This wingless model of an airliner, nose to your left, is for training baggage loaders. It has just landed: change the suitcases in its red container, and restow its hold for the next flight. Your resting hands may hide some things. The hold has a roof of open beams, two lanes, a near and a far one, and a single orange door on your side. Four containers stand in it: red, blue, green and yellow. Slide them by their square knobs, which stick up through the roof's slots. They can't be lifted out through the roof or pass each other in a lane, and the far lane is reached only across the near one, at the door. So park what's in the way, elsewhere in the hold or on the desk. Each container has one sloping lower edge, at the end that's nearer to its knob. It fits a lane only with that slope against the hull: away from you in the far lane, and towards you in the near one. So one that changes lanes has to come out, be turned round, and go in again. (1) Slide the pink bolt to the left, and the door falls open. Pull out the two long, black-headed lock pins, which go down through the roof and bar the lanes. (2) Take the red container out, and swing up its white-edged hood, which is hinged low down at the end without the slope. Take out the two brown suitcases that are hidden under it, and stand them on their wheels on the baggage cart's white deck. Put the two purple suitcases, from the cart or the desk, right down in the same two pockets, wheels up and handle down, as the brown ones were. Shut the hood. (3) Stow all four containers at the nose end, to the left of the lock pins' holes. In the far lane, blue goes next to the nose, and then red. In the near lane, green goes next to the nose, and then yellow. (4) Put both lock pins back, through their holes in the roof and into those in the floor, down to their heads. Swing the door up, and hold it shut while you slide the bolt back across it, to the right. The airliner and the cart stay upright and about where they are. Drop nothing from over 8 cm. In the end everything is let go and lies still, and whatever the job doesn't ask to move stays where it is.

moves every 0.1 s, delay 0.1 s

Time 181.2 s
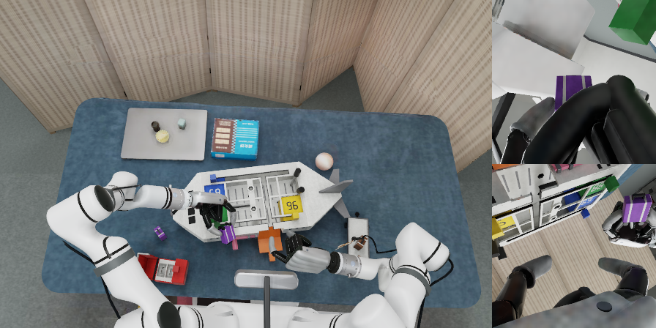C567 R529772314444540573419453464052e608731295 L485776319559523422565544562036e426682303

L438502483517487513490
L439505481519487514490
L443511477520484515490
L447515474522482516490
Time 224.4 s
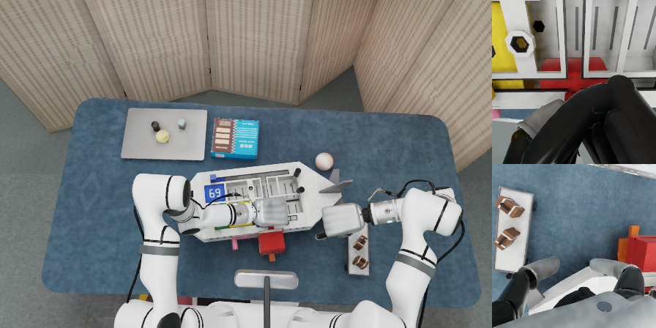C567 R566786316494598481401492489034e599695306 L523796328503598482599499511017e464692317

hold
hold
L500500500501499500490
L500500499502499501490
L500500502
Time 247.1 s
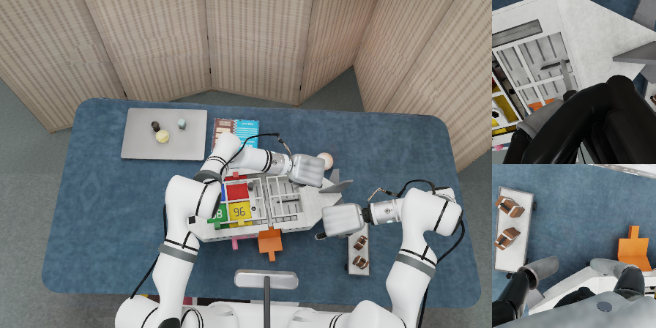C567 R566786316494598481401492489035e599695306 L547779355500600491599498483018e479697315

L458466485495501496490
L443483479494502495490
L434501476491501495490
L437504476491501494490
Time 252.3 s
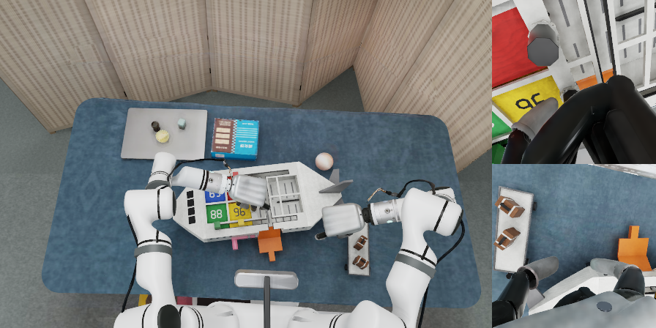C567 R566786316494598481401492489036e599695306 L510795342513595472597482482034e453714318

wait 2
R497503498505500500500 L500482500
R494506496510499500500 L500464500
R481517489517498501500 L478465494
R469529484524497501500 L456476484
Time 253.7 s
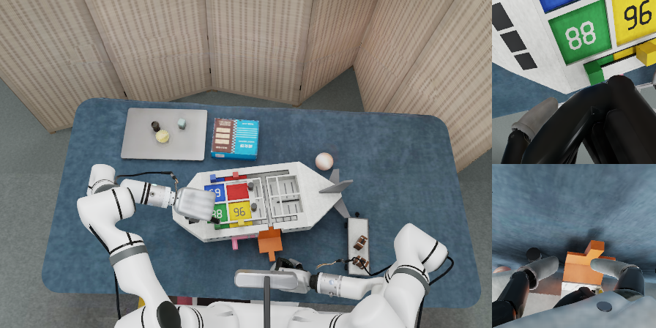C567 R533822303491575566403509477036e607733294 L473783328513595472597481482034e433703313

R495521506505500501500
R496517504
R498509503
R498503500
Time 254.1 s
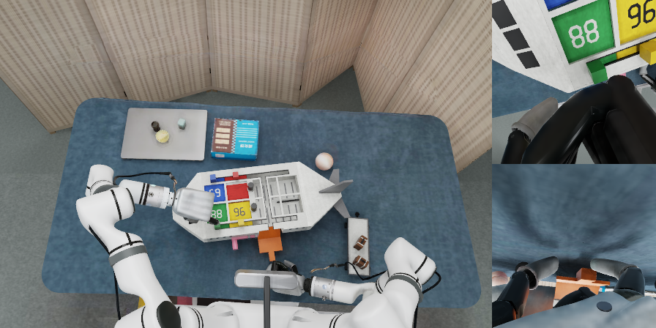C567 R532831305490571570403509477036e604743289 L473784328513595472597482482034e433703313

R499500498
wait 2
R498500507 L503502496504503499500
R497500515 L507504493509505497500
R498486510 L523511481515508495500
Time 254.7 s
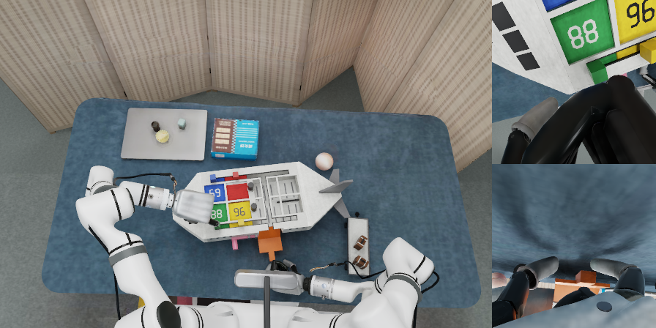C567 R531831306490571569403509477036e604742289 L473784327513596476596481478034e433703313

R499472500 L536518471521511493500
R500465499 L542524465521513492500
R502465502 L542529466521513492500
R501466506 L531530477513508495500
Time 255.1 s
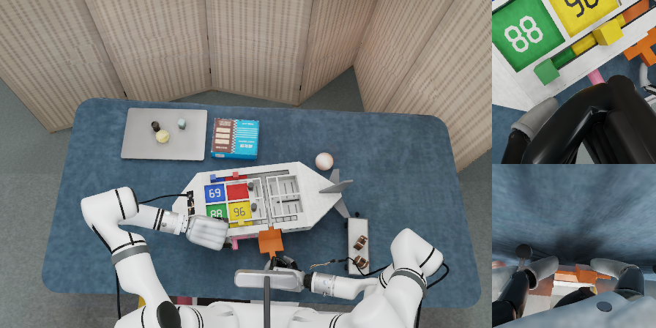C567 R530820306490571570403509477036e606734293 L486792316524597506588482456034e435706314

R500467510 L519529488506504497500
R499468515 L511524498503502499500
R498469519 L508520499
R497471523 L505510501
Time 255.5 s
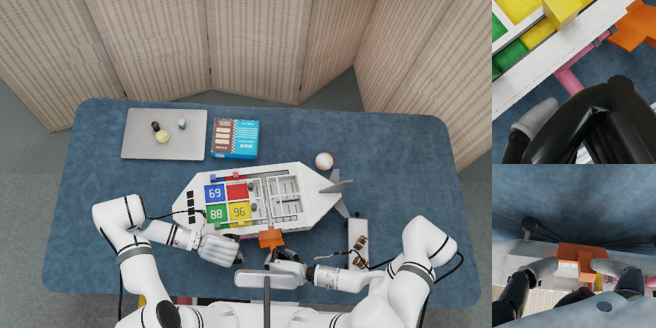C567 R530807310490571569403509477036e609722297 L493803311528595513584483448034e436717314

R497473525 L503503500
R497480523 L502500501
R497486520 L502500500
R499493511 L502499500
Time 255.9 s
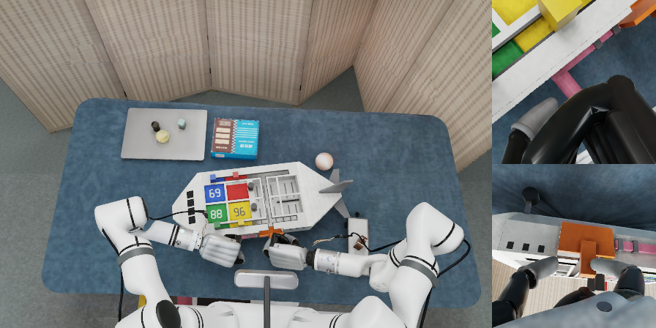C567 R529798318490571570403509477036e607712301 L493805311528595513584483448034e437719313

R500497505 L502499500
hold
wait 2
R500499504
R499499507
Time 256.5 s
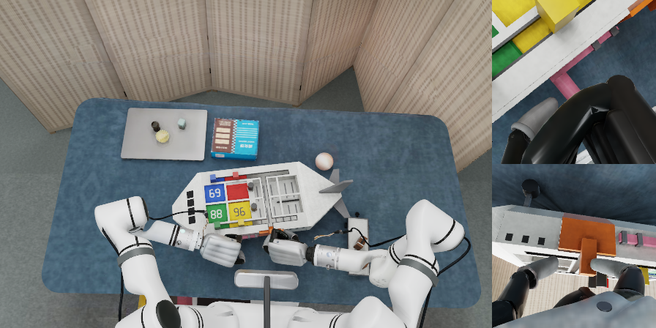C567 R529796321490571570403509477036e607709302 L494805311528595513584483448034e437719313

R499499507
R499500504
R500500500
hold
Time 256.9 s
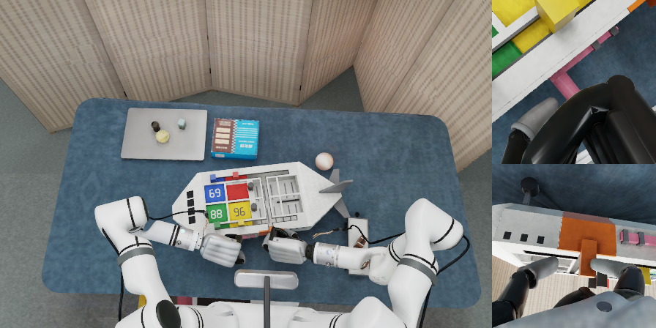C567 R529796322490571570403509477036e606709302 L494805311528595513584483448034e437719313

hold
hold
hold
L503500501
L506500501
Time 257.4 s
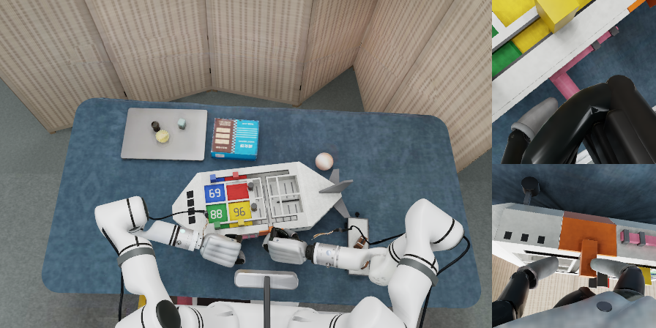C567 R529796322490571570403509477036e606709302 L494805311528595513584483448034e437719313

L507500501
L507500501
L507500501
L508500501
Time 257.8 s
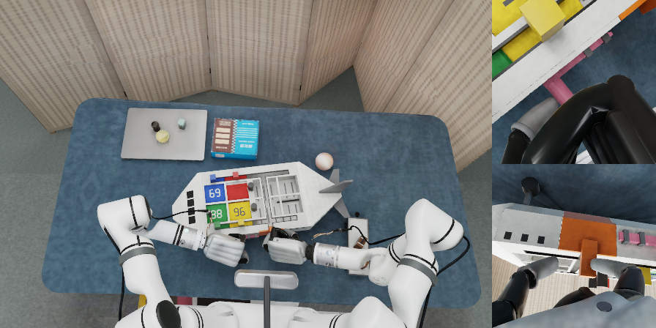C567 R529796322490571570403509477036e606709302 L497805311528595513584483448034e439719314

L508500501
L507500501
L507500501
L508500501
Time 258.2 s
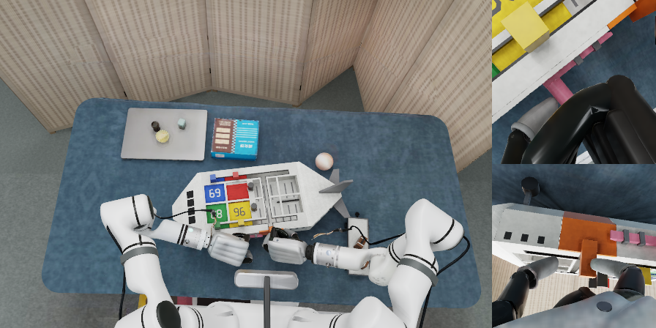C567 R529796322490571570403509477036e606709302 L500805311528595513584483448034e440718315

L508500501
L500500500
L500500500
hold
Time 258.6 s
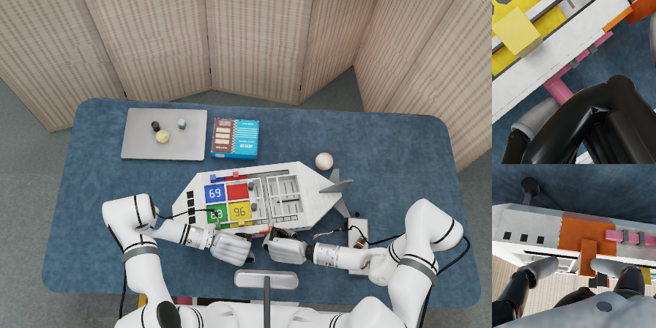C567 R529796322490571570403509477036e606709302 L501805312527595513584483448034e441718315

hold
hold
R501485491 L495483499
R503471481 L490466498
R527469489 L471463497
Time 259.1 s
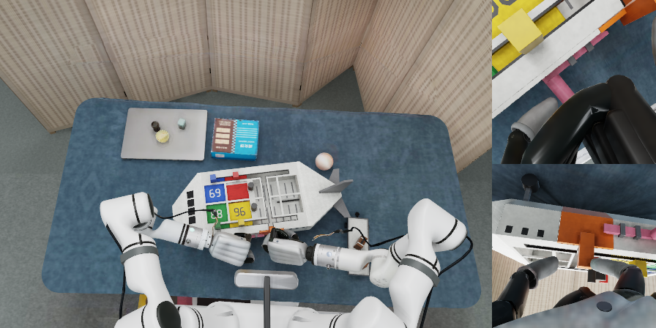C567 R529794321490570570403509477036e607707302 L501803311528595513584482449034e440716315

R550473501 L455468494
R560478513 L444477492
R561483517 L441483491
R559488519 L442489490
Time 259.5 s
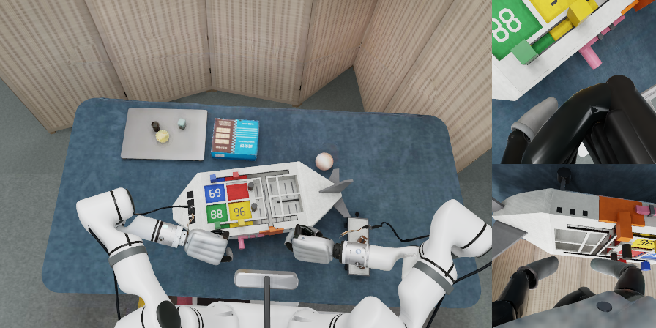C567 R547781321490571569403507478036e612692295 L482788309528595513584482448034e431705312

R555489518 L446491490
R540493512 L461494493
R528496507 L474496494
R514499502 L488498497
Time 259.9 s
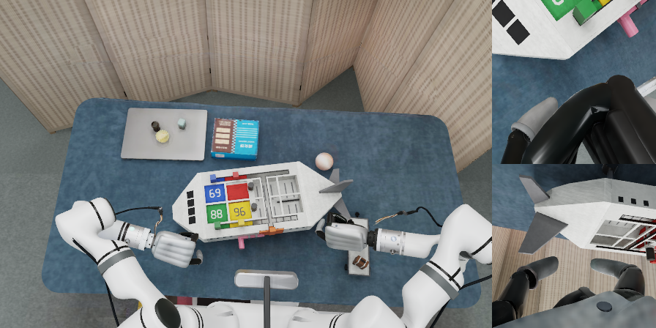C567 R565776327490570570403509478036e614688292 L465785307528595513584483448034e423706307

R506502499 L495500498
R502502497 L498500499
R502502498 L498500499
R502502498
R502502498
R502502498
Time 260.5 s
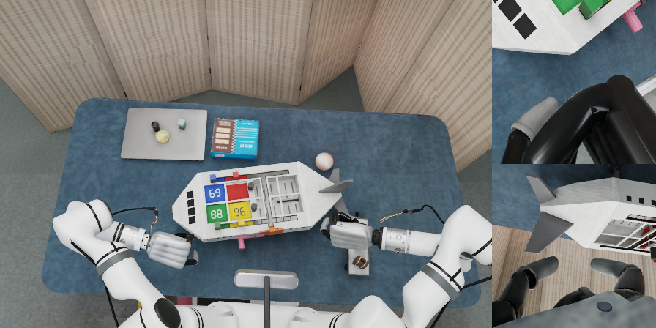C567 R568776327490570570403509477036e615688291 L462785307528595513584482448034e421706306

hold
hold
hold
hold
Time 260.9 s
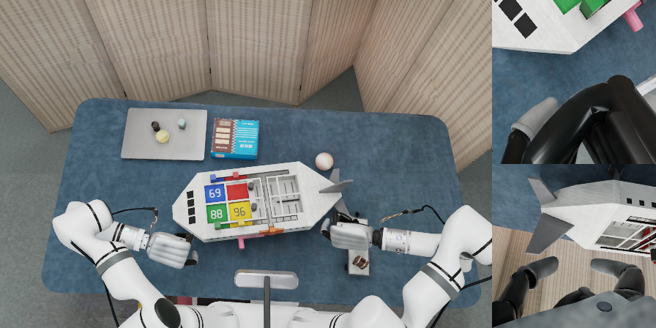C567 R569776327490571570403509477036e615688291 L461785307528595513584483448035e421706306

hold
hold
hold
hold
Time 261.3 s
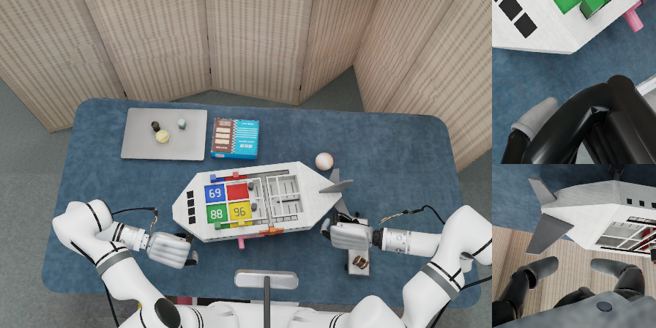C567 R569776327490571570403509477036e615688291 L461785307528595513584483448035e421706306

hold
hold
hold
hold
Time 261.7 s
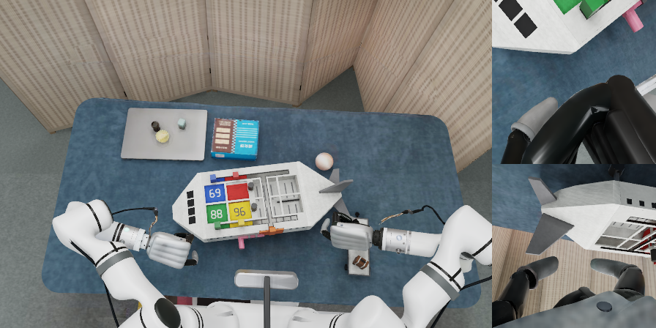C567 R569776327490571570403509477036e615688291 L461785307528595513584483448035e421706306

done
